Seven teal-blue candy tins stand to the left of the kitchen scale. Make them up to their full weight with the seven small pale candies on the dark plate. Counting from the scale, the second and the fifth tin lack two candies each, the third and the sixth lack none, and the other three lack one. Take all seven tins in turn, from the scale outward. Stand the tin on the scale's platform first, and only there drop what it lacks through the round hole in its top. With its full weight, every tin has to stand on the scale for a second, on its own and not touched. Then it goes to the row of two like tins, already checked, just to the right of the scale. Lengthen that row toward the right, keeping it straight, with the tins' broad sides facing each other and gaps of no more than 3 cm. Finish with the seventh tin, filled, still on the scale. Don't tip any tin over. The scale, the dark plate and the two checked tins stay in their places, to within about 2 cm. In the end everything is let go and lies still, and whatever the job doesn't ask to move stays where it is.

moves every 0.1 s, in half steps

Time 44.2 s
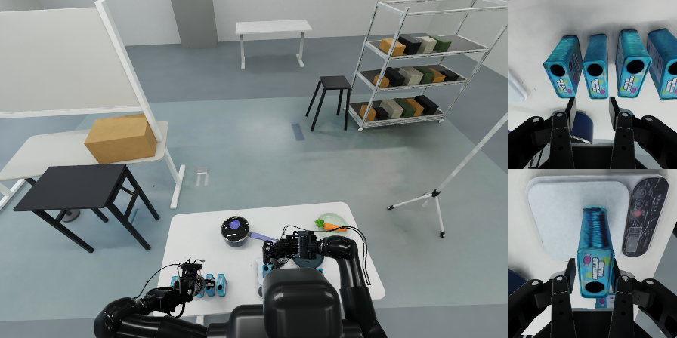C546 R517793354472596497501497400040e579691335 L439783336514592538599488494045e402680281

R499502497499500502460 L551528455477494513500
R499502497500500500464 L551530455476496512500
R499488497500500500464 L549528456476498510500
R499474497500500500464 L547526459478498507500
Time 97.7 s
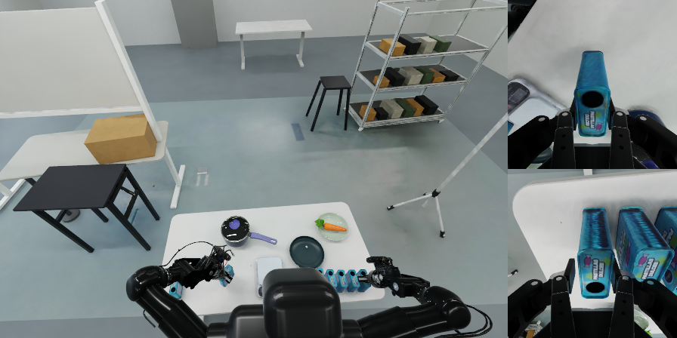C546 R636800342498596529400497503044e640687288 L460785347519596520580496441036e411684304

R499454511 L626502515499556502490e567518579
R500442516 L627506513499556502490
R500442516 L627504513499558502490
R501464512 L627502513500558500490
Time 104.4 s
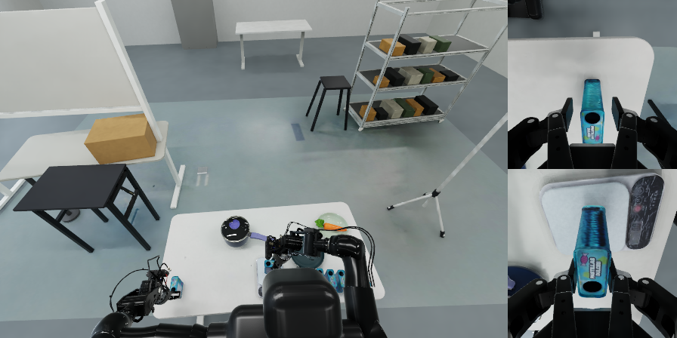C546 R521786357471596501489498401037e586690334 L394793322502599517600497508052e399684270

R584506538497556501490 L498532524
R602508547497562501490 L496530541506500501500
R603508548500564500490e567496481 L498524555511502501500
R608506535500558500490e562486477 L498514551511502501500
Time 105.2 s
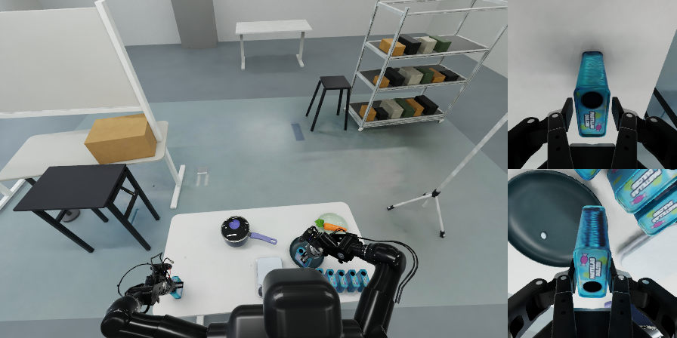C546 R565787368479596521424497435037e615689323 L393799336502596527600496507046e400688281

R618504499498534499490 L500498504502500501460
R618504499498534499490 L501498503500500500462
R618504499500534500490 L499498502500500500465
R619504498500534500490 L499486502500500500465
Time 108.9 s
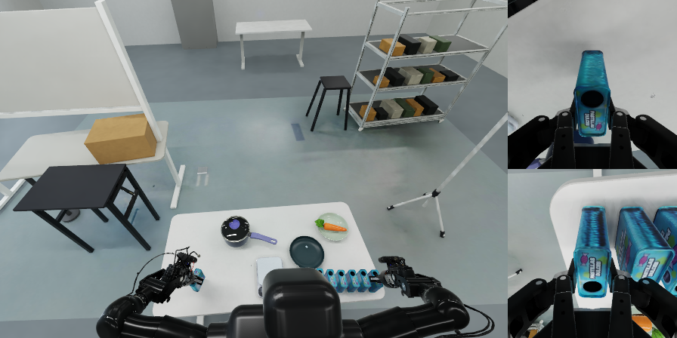C546 R650800342498596529400497503037e640688287 L423785342511596525595497469036e400685280

R500500500500500500505 L620500512498544499490
L622502513498544499490
R500476504 L620502512500546500490
R501454507 L622502513500546500490
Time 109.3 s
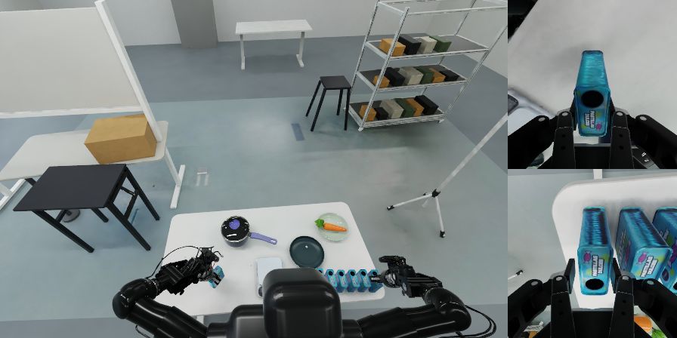C546 R650797342498596528400498502044e641687286 L450785346520596520579497439036e406686296

R498442517 L620502512497544501490
R496442516 L620502514499544502490
R481466524 L620502512500544500490e561514578
R464488529 L620502509498546499490
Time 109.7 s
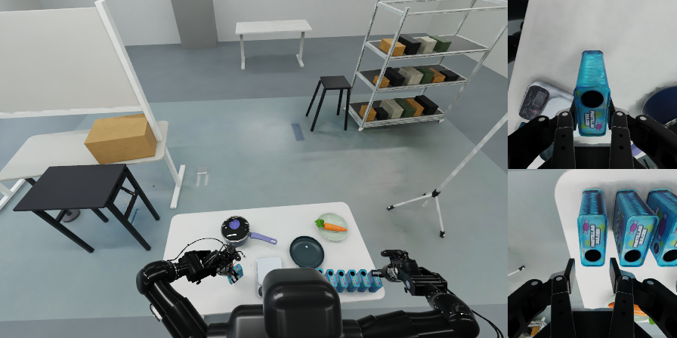C546 R649789345499596529400498503044e641685283 L474785349524596513556497417036e417688312

R426500545 L619502511498544499490
R399502562499496502500 L618502513500544500490
R379504574499494502500 L619502511500544500490
R378504576497494501500 L618502508499544502490
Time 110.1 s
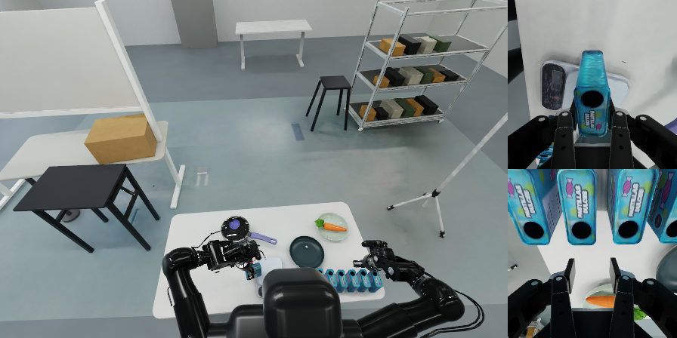C546 R629790358498596528400497503044e637687295 L498785352527596504528496404036e434690324

R375506576497494501500 L609508508501540503490e612496541
R380506577e455526589 L600512508502536501490e607500530
R383518576500494500481e443534590 L570518505502526501490
R381532570499496502481 L546522502500516500490
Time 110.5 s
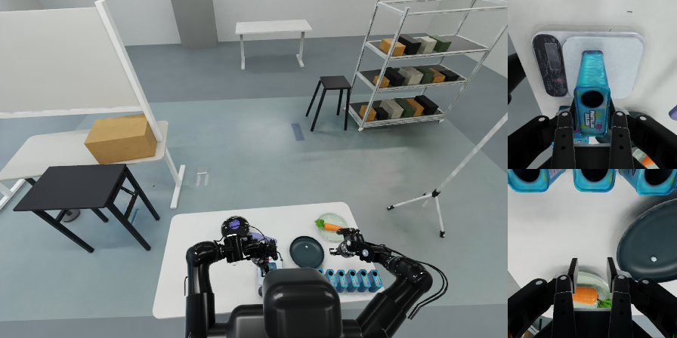C546 R605793374497596527400497502032e627692314 L515788354528596499507497400036e451691330

R384540570498496499488 L519522499499508502490
R385546570 L509516496
R391548564 L503508495497502501521
R394546559497498501500 L500504496500502500521
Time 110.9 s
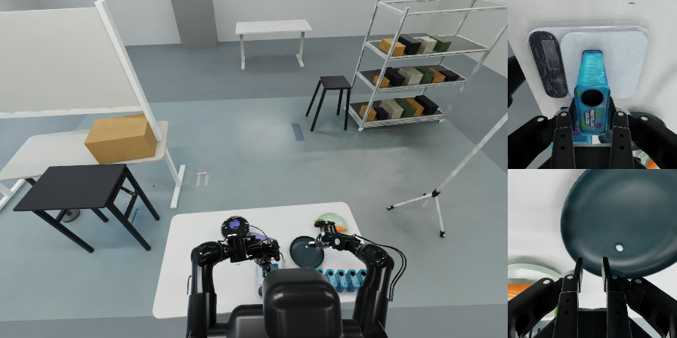C546 R583802388497596527400497500026e608702329 L517790354527596498505497400046e454693330

R422532545 L499502497500500500517
R446522528e431522522 L499502497
R477512513e462504512 L496490498
R494500506 L492478498
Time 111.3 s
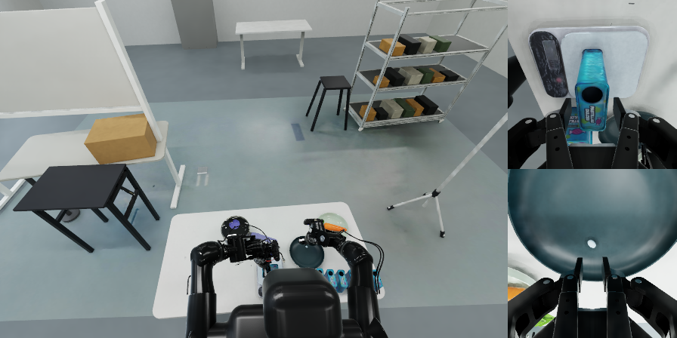C546 R573806393497597525400497500026e596707333 L517788354527596498505496400056e453691330

R501496503 L476458498500494500500
L461444497499488497500
L424456498500472491532
L394472498498456487532
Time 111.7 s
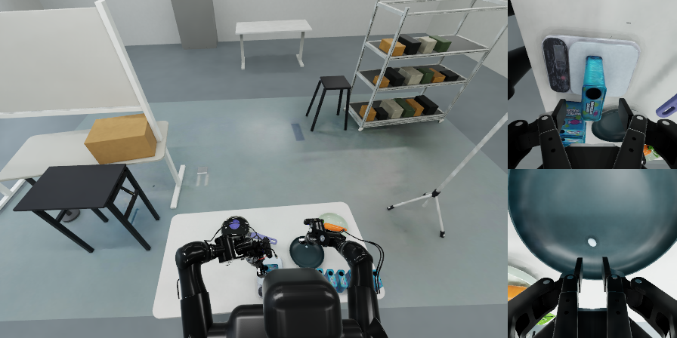C546 R573806393497597526400497500026e596706333 L510780353531595500514496401068e443686327

L370488494495446484520
L366492492498442483500
Re489490503 L361496489498440483500
Re489490503 L363494488496442482500
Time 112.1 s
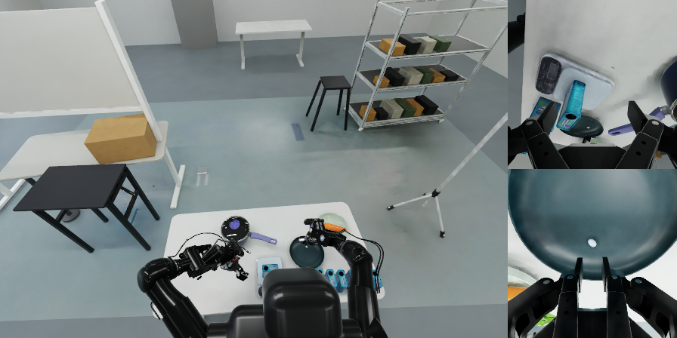C546 R574806393497597526400496501026e595705333 L483778352540591513550490414087e416686311

L361496489498440483500
L362496490500440482500
L362496488501442480500
L363496486501442480500
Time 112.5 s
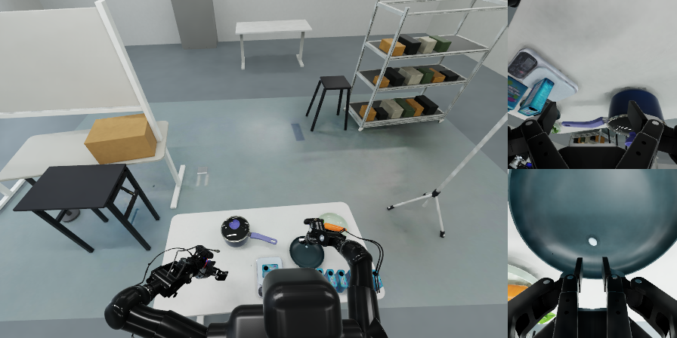C546 R574806393497597526400497500026e595705334 L452776350544584532581479445087e402685285

L364496487500444482500
L371498488502446483500
L403498491501460489500
L435502490501474494500
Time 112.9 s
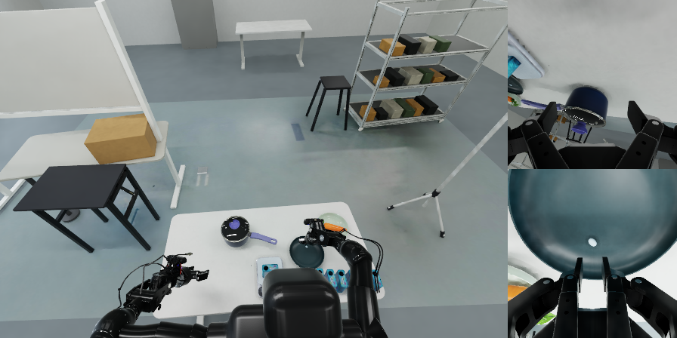C546 R574806393497597526400497500026e595705334 L430776348540579547591470472087e399684271

L472500497502488496500
L489504494
L499500497
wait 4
R499508502
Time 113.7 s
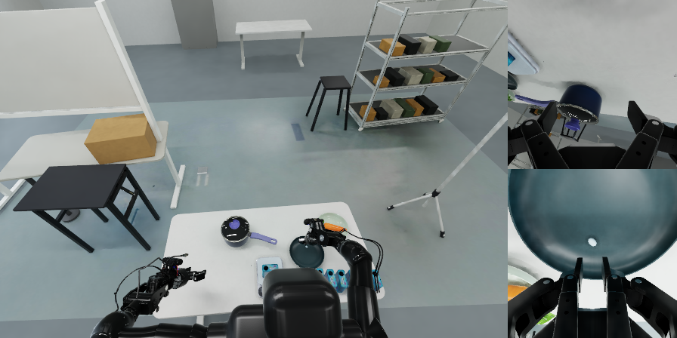C546 R573806393497597526400497500025e594705334 L427776347539578549592470475087e399684269

R499516502
R504534497
R505546496
R505546496
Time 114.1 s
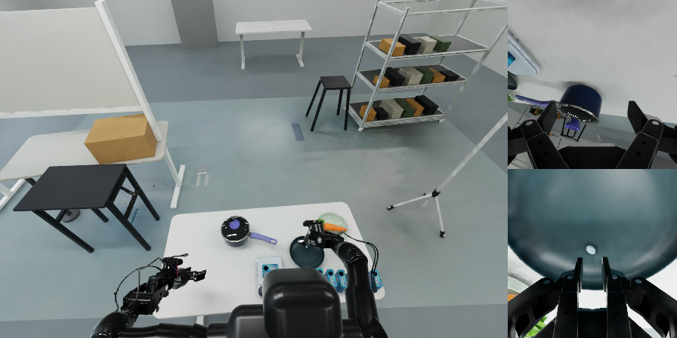C546 R573811393497596526400496500025e592709334 L427776347539578549592470475087e399684269

R504540497
R504526497
R502516496
R504508497498498499475
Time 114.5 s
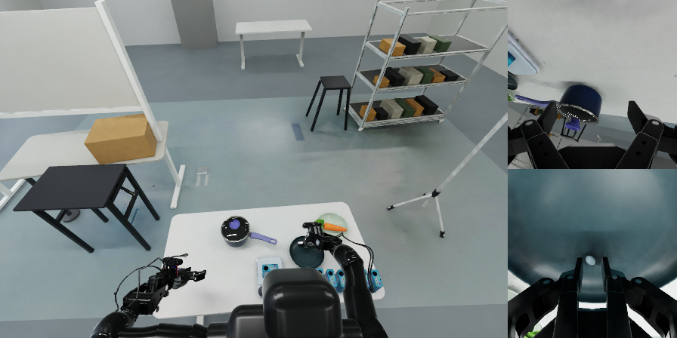C546 R573816394496596526400496499020e590714333 L427776347539578549592470475087e399684269

R504506497498498499475
R504504497498500499487
R504504497500500500491
R502490496500500500491
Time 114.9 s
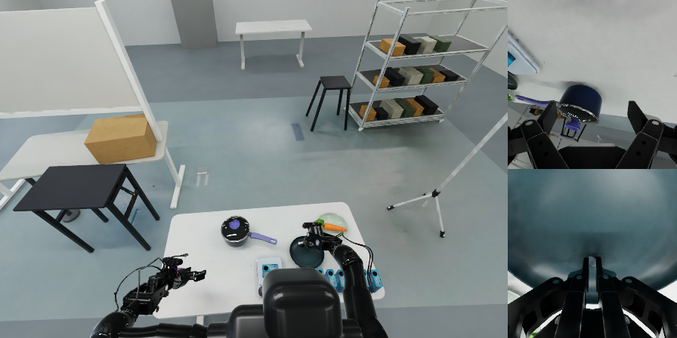C546 R573816393496597526400497499010e590713333 L427776347539578549592470475087e399684269

R502476496498500499491
R483448484501486498491
R466428471503470499491
R440426447504450502491
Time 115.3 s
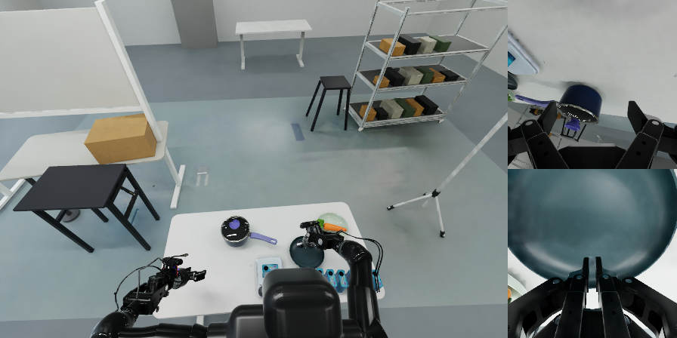C546 R568806388493596526402497483010e595703333 L427776347539578549592470475087e399684269

R423430432504436502491
R413440417501430503491
R413444420502430501491
R413448417502430501491
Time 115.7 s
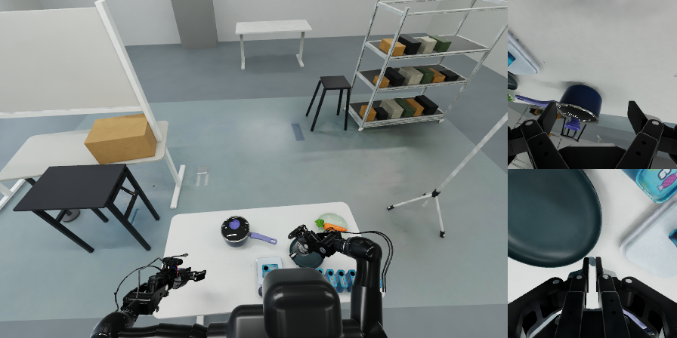C546 R549794373480596520423497436010e597690332 L427776347539578549592470475087e399684269

R410446418503428504491e496466495
R411452425503432504491e485474499
R411458432501438503491
R414474450502446501491
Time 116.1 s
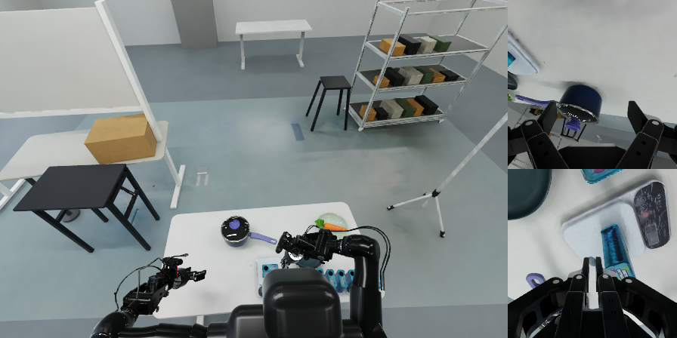C546 R530785358470595509462497408010e592684332 L427776347539578549592470475087e399684269

R415488468502456501491
R421500483501464503491
R422504488501468503491
R445504493502476501491
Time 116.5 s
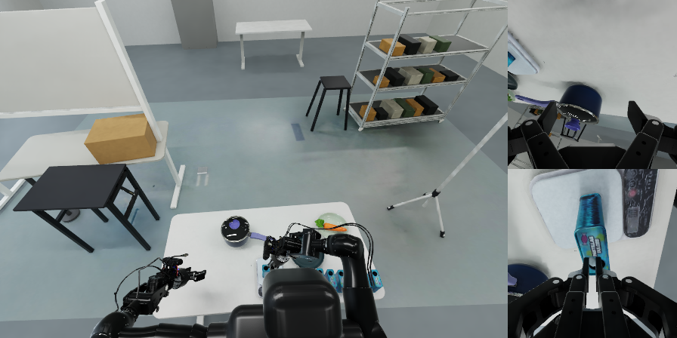C546 R514784354468595501487497401010e581685334 L427776347539578549592470475087e399684269

R462502495502484501491
R483500502500494500491
R496500503e501510503
R502500505e506508501
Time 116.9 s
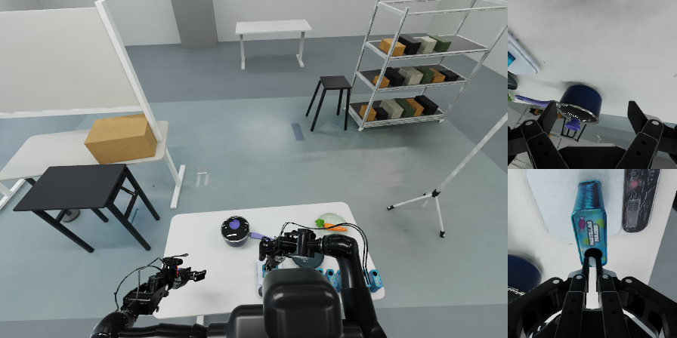C546 R511784354468595499493497400010e577686334 L427776347539578549592470475087e399684269

hold
hold
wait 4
R500500500500500500515
R500500500500500500515
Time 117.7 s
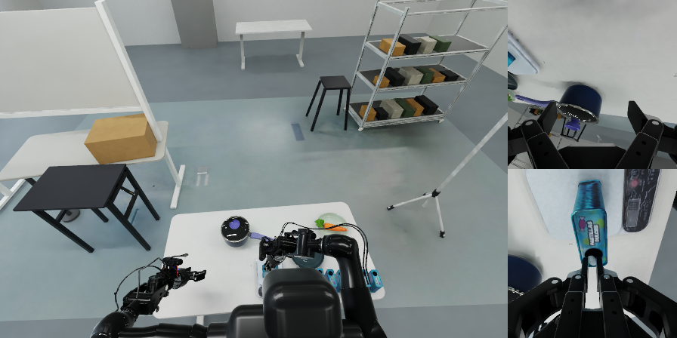C546 R511785354467595499492497400017e577687334 L427776347539578549592470475087e399684269

R500500500500500500511
hold
R504490500
R511480501
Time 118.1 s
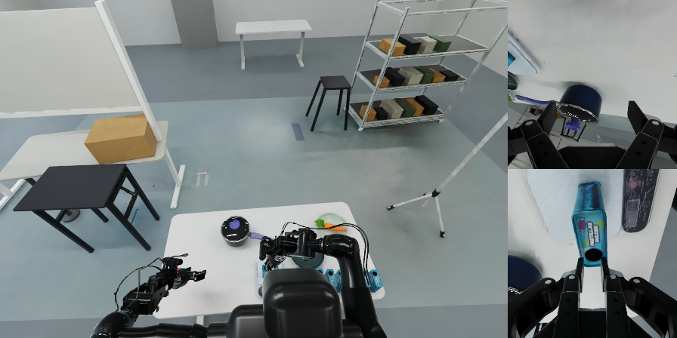C546 R512784354467595499492496400023e579686334 L427776347539578549592470475087e399684269

R533470506502506501500
R555464511502514501500
R585472523501526503540e589482486
R604482530502534505540e603490478
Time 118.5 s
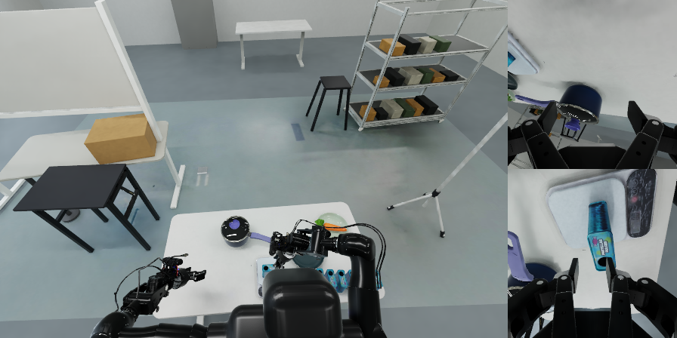C546 R522778357467594504482497402036e589682332 L427776347539578549592470475087e399684269

R616492532502538505540
R617494531502538505533
R613494531500538504521
R608494530500536504509
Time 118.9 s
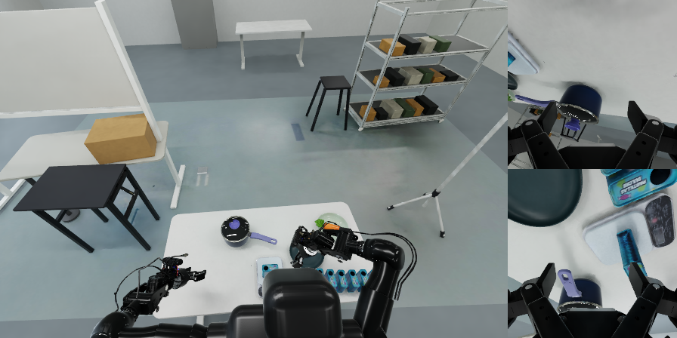C546 R549776364466593515453497412086e610680324 L427776347539578549592470475087e399684269

R579496522502526505500
R552498512501518503500
R521500502500508500500
R506500501
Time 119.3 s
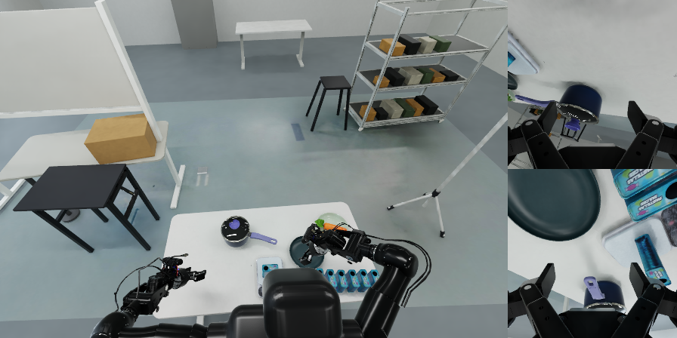C546 R559776367467592520443497418086e617680320 L427776347539578549592470475087e399684269

hold
hold
hold
hold
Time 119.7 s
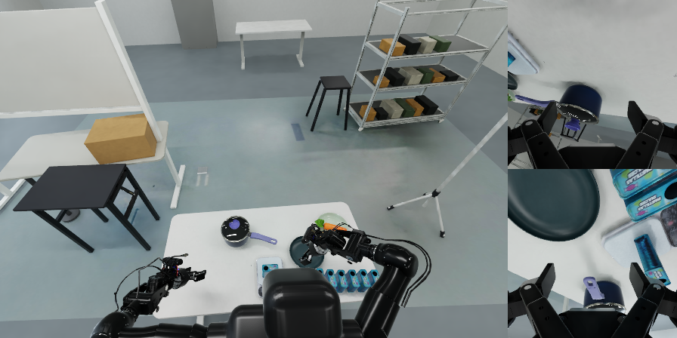C546 R559776367466592520443497418086e617680320 L427776347539578549592470475087e399684269

hold
hold
hold
hold
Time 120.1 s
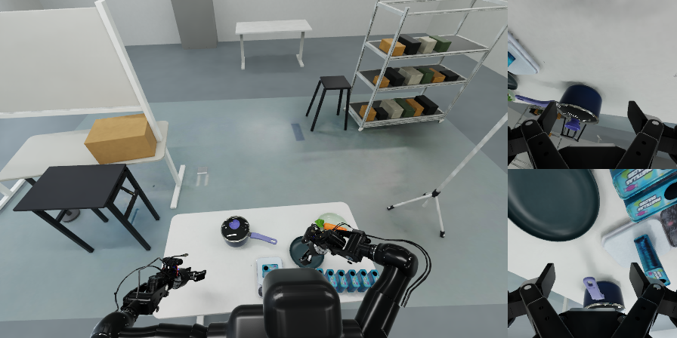C546 R559776367467592520444497418086e617680320 L427776347539578549592470475087e399684269

hold
hold
hold
hold
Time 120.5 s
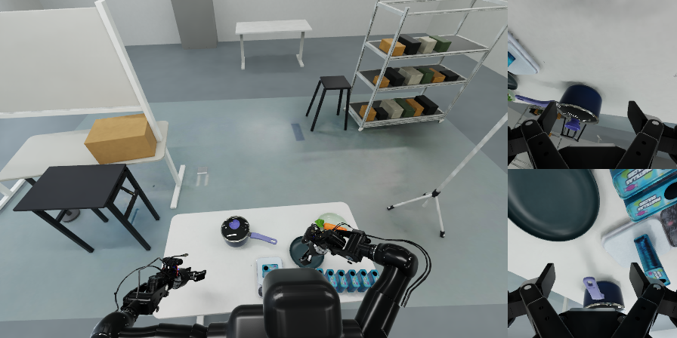C546 R559776367467592520444497418086e617680320 L427776347539578549592470475087e399684269

done
